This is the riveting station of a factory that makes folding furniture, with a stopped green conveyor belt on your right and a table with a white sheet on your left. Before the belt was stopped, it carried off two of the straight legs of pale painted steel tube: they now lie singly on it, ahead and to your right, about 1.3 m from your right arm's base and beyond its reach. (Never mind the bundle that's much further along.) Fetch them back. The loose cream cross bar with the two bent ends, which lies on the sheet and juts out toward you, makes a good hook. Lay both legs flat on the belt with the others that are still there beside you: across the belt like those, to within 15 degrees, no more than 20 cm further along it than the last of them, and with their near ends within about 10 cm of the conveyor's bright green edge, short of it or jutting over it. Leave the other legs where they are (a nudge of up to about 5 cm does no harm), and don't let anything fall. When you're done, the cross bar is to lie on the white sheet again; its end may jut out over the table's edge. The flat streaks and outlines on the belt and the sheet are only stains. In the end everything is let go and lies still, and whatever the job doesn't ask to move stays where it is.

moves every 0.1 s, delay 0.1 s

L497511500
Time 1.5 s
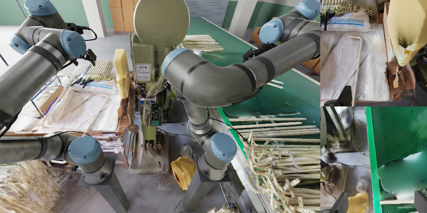C541 R629583435501586550600498502087 L403585426500586550600499502087

L494522500
L488544501500501500500
L484557501501502500500
L481567501
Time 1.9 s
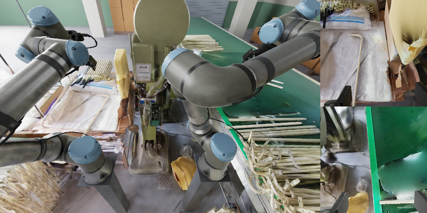C541 R629583435501586550600498502087 L399598427501586551600499500087

L481566500501502500500
L481567501
L481568501500502500500
L481568501
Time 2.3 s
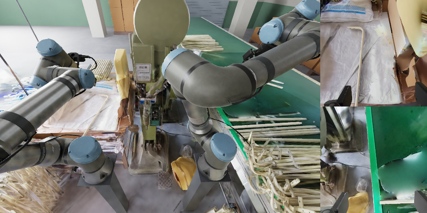C541 R629583435501586550600498502087 L392623427502586551600499498087

L481568501501502500500
L481567501
L481568500501502501500
L481567500
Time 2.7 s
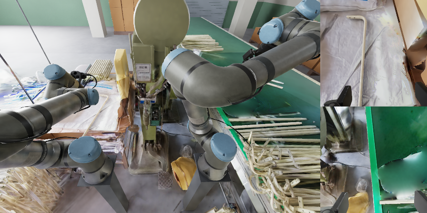C541 R629583435501586550600498502087 L385648427502585552600499496087

L481568500500502500500
L481568501
L481569500500502500500
L481567500
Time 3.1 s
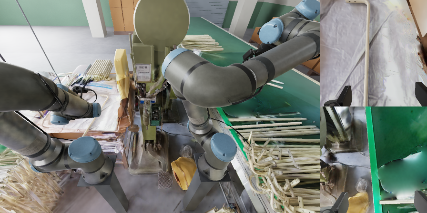C541 R629583435501586550600498502087 L378673428503585552600500494087

L481567500500502500500
L486551501
L490536500500501500500
L496514501
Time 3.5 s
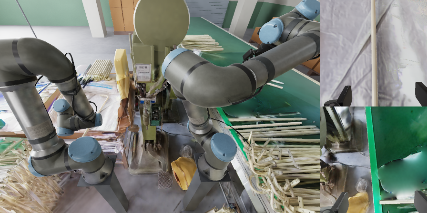C541 R629583435501586550600498502087 L373693428504585552600500492087

L498506500
hold
hold
hold
L499504502501501500469
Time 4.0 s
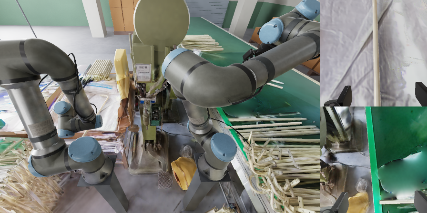C541 R629583435501586550600498502087 L372694428504585552600500492087

L497508503501501500469
L495516505500502500470
L494521507500502500485
L496520508
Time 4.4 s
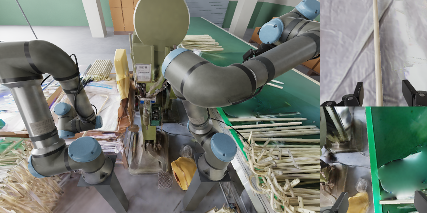C541 R629583435501586550600498502087 L371699430505585553600500490056

L499516507
L500509505
L500507503
L500503501
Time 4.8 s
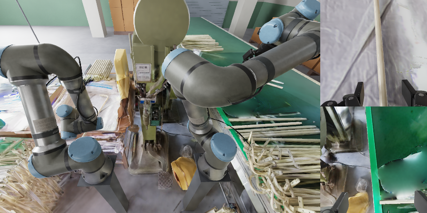C541 R629583435501586550600498502087 L371703432506585553599500490056

hold
hold
hold
L500500500500500500460
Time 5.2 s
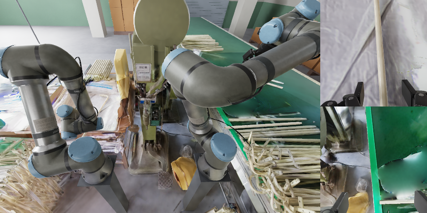C541 R629583435501586550600498502087 L371704432506585553599500490056

L500500500500500500460
L500500500500500500460
L500500500500500500460
L500500500500500500473
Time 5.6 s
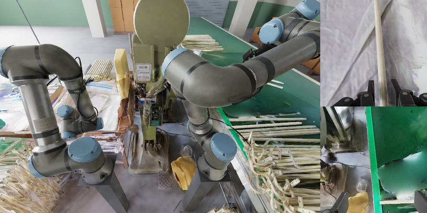C541 R629583435501586550600498502087 L371704432506585553599500490015

L500500500500500500485
L500500500500500500488
L500500500500500500488
L500500500500500500511
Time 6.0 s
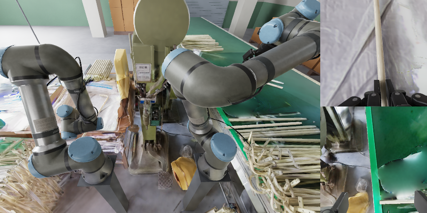C541 R629583435501586550600498502087 L371704432506585553599500490011

L500500500500500500511
L500502500499500500511
L500503500499500500505
L500504500
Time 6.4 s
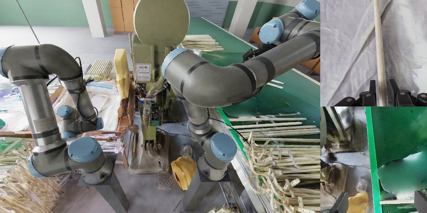C541 R629583435501586550600498502087 L371704432506585552599500490022

L500503500
hold
hold
hold
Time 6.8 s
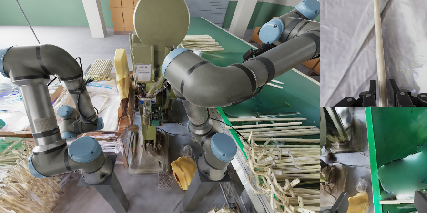C541 R629583435501586550600498502087 L371705432506585552599500490022

hold
L500500500500501500478
L500500500500501500478
L500500500500500500478
L500500500500500500488
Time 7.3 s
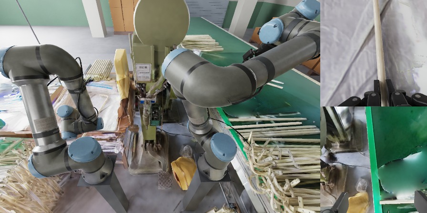C541 R629583435501586550600498502087 L371705432506585552599500489012

L500500500500500500488
L500500500500500500488
hold
hold
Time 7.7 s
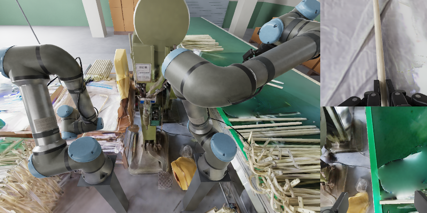C541 R629583435501586550600498502087 L371705432506585552599500490012

hold
hold
R494498497499500499500 L500491500
R488496493497499497500 L500482500
R474491485494499494500 L498465500500499498490
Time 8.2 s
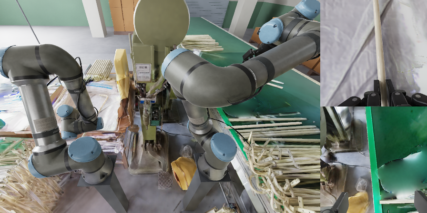C541 R627583434502587549600497502087 L371702432506585552599500490012

R465487479491498491500 L496457499500497497490
R457483475490498490500 L488454499500491491490
R456482474490497490500 L482460498500486487490
R456482473491497490500 L477462501498481482490
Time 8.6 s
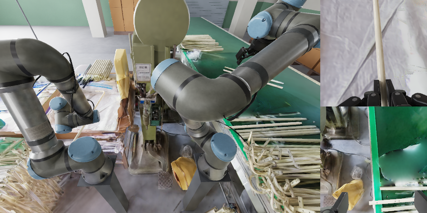C541 R613578425511592539599486506087 L367687431509585552600490499012

R456482472492496490500 L478461504497479481490
R457482471493495491500 L485454512494477481490
R457482470493494492500 L493449517493477482490
R457482470494493493500 L507441521491479485490
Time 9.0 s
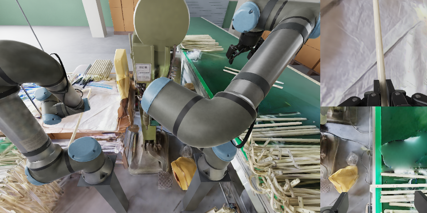C541 R595571414520593529595474515087 L361669435515586549589467531012

R457482470494492493500 L517438520490481487490
R457481471495491494500 L528436516490484489490
R457481471495490494500 L533437511490485491490
R456482472496488495500 L540440503491487492490
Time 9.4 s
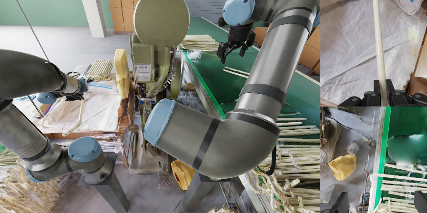C541 R581565404524594526591469526087 L370649440518589542577461551012

R455482472497487496500 L543441498492488493490
R454482474498485498500 L545444490493490494490
R454481475499485499500 L546445486493491494490
R453482479500484501500 L547448479494492494490
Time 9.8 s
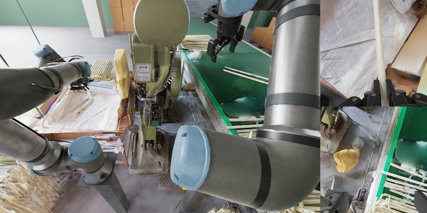C541 R564558395522594527584467544087 L386628438519592535565461565012

R452482480500484502500 L547450475494492493490
R451483482501484505500 L547453468495492492490
R450482483502484506500 L546455464494493491490
R450482484503485508500 L546460458494494490490
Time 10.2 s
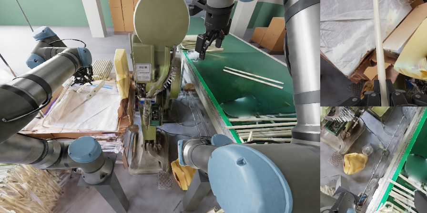C541 R546552388512594532575470559087 L403611427525592531555460574012

R450481484503486508500 L546462455494494490490
R450481484503487510500 L545467451494494489490
R450480485503487511500 L544469449493495488490
R451479484503487512500 L544473447492496486490
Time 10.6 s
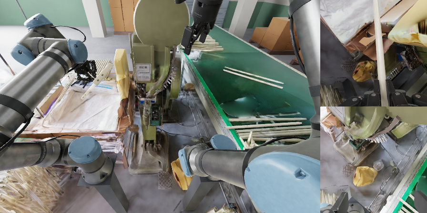C541 R528545382495593536566476571087 L419598409536590525544460581012

R452477483503488513500 L545475446491497484490
R453475481504489514500 L547478445489498483490
R454474480504490514500 L547481445487499482490
R456473478503490514500 L550483447485501481490
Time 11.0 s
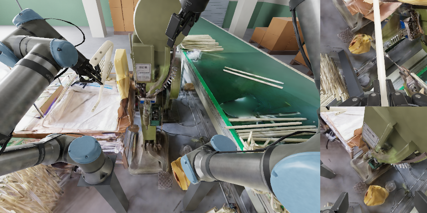C541 R510536375474589538559483579087 L436590389553583515533464587012

R457471477503489515500 L552485450483503480490
R460469476503489516500 L557489456480506481490
R462467475503490516500 L559492462479508482490
R466467474502491515500 L563499470477510485490
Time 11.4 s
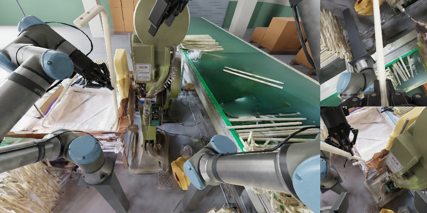C541 R495525367452580536550491586087 L457585373572569492531477592012

R468469475502491514500 L564504475477512487490
R477478482501493510500 L551507484481511492490
R485485488501495507500 L536506489487508495490
R493493495500498503500 L517503496494503498490
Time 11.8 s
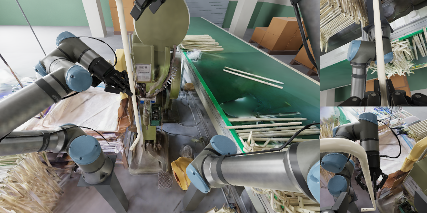C541 R486517360438572532543496590087 L476587366577554467542495591012

R497497498 L507501498
hold
hold
hold
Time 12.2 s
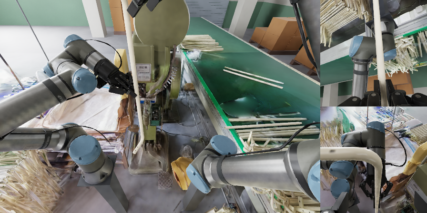C541 R485516359437571532542497590087 L478587365577553466542497590012

hold
R496506501500500500460
R492511503501500500460
R484522507501500500460
R480528509501500500466
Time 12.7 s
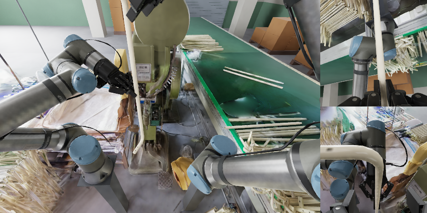C541 R483520360437571533542496590057 L478587365577553466542497591012

R479529510500500500480
R481523509500500500491
R487515507
R491511505
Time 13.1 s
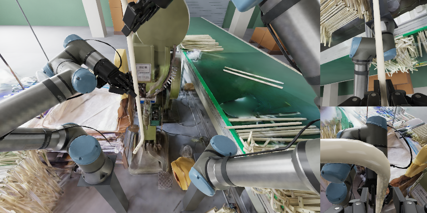C541 R476529364437571533542496591037 L478587365577553466542497591012

R496505503
R497502501
hold
hold
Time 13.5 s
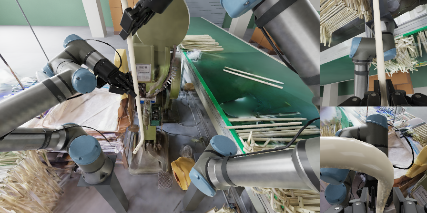C541 R475530364437571532542496591037 L478587365577553466542497591012

hold
R500499501500501501463
R500499501500501501463
R500500500500500500465
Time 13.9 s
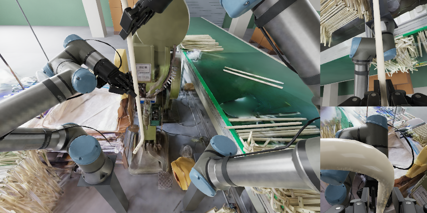C541 R475530364437570533543496590020 L478587365577553466542497591012

R500501500500500500480
R500501500500500500488
R500501500500500500488
R500501500500500500488
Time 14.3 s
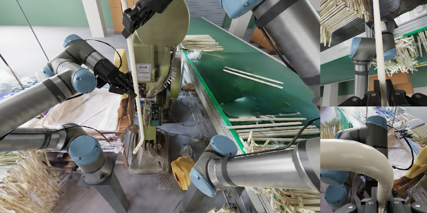C541 R475530364437570533543496590012 L478587365577553466542497591012

hold
L500500500500500500540
L500500500500500500540
R509500498 L500500500500500500540
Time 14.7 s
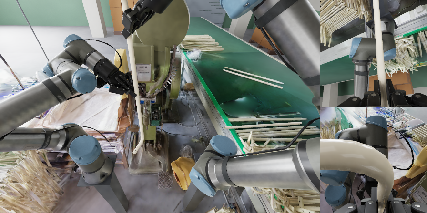C541 R475530364437570533543496590012 L478587365577553466542497591021

R517498496500501499490 L500500500500500500539
R534493502501502497490 L500500500500500500528
R543488509503504495490 L500500500500500500516
R552479525505507493490
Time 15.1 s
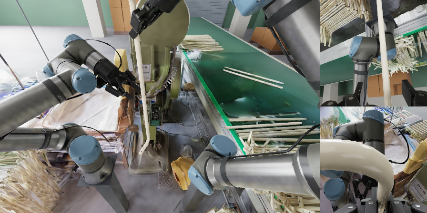C541 R485528365440572535545494589012 L478587365577553466542497591061

R551474533506508491490
R553469541507510490490
R553468540508510490490
R555468539509511489490
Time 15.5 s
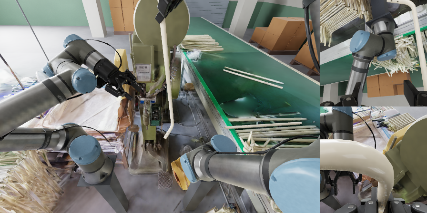C541 R505518378455575547553480582012 L478587365577553466542497591061

R555467538509512488490
R556469539508512487490
R556471540508511487490
R557476543507509487490
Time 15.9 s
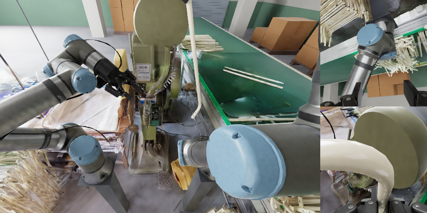C541 R525507393475575561560463571012 L478587365577553466542497591061

R556480544507509487490
R557487546506507488490
R556491547505505488490
R557496548504503490490
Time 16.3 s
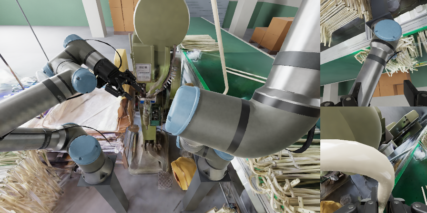C541 R547502409493573568560449562012 L478587365577553466542497591061

R554499548504502491490
R557506547504501493490
R555509547503500493490
R556513546503499494490
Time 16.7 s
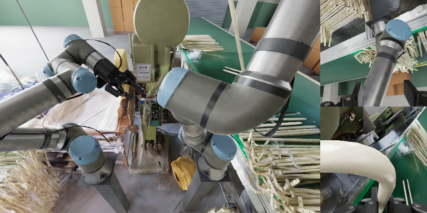C541 R569504429502570571554439558012 L478587365577553466542497591061

R555516546503498495490
R555520544503497496490
R554523543503496496490
R553527542504496496490
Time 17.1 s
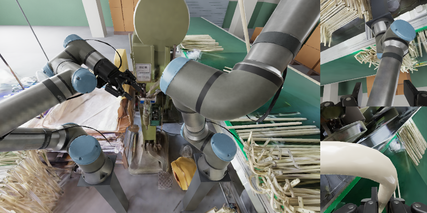C541 R587510443503568573549435558012 L478587365577553466542497591061

R553529542504496497490
R551532541505495497490
R550534540505495498490
R549538538505495498490
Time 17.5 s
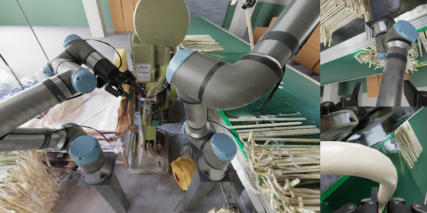C541 R606522458501563577543430557012 L478587365577553466542497591061

R548540538505495498490
R545543537505494498490
R544544537506494498490
R542546536506494498490
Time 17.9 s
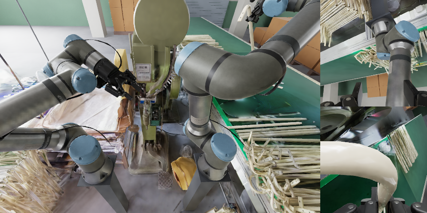C541 R623538472496558581538426555012 L478587365577553466542497591061

R541548535507494498490
R539550534507494498490
R539551534508494498490
R537552534508495498490
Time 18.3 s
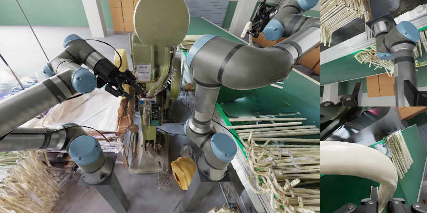C541 R638556484491551585532420551012 L478587365577553466542497591061

R536554533508495498490
R536554532508495498490
R536555531509494497490
R537554530509495497490
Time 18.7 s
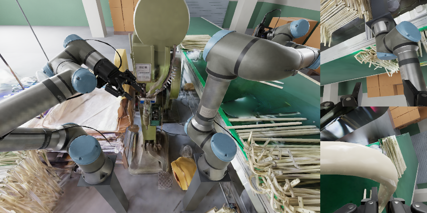C541 R651576496487542590527414544012 L478587365577553466542497591061

R537555529509495496490
R538554528509496496490
R538554528509496495490
R529540521507497497490
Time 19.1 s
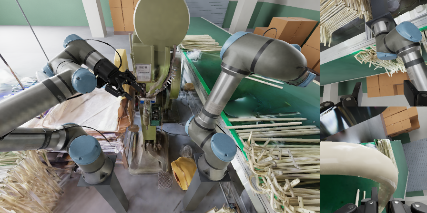C541 R665597507484533593520409535012 L478587365577553466542497591061

R520528515505498498490
R509511507503499499490
R505505503
hold
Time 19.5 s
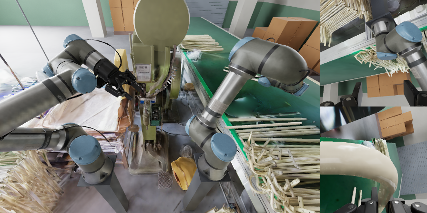C541 R670604511482529594518407532012 L478587365577553466542497591061

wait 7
R502506500
R505512500
R510525500
R513534499
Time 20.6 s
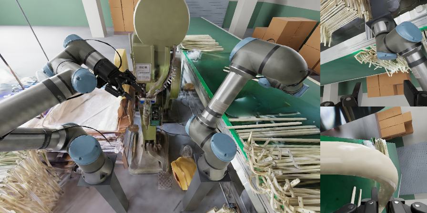C541 R672607511483528594517407531012 L478587365577553466542497591061

R513539497
R511537496499500501490
R503530489497499502490
R498524483496499503490
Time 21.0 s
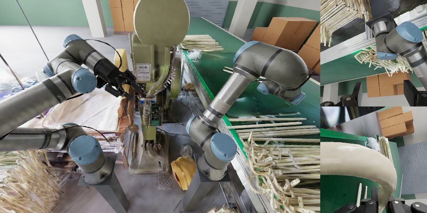C541 R676620509482529594518407532012 L478587365577553466542497591061

R491516472496498503490
R490509466497498502490
R488504458498497501490
R489501454499496501490
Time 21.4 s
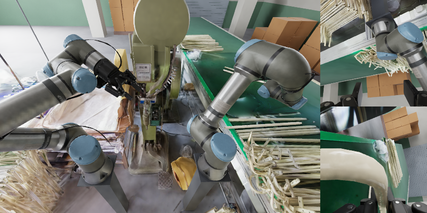C541 R673625498478533592519409537014 L478587365577553466542497591061

R489500451500495501490
R489500451500495501490
R489500451500496500490
R490500451500496500490
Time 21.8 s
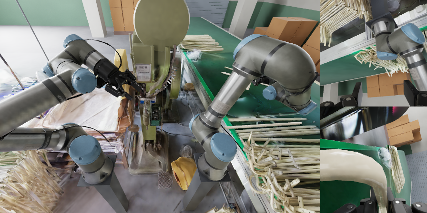C541 R669625480473532591517409538014 L478587365577553466542497591061

R492500451500495500490
R492500451500495500490
R493500450500495500490
R494500450500496500490
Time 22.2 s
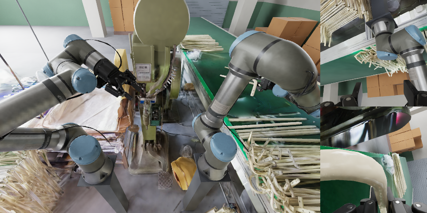C541 R666625462467532589515409538014 L478587365577553466542497591061

R495500450499495500490
R495499450499495500490
R496499450500495500490
R497500450500495500490
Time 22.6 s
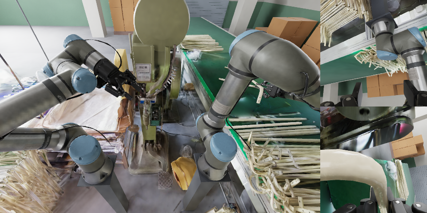C541 R665625443462532587513409540014 L478587365577553466542497591061

R498500450500495500490
R498499450500495500490
R499500455500496500490
R500500460500496500490
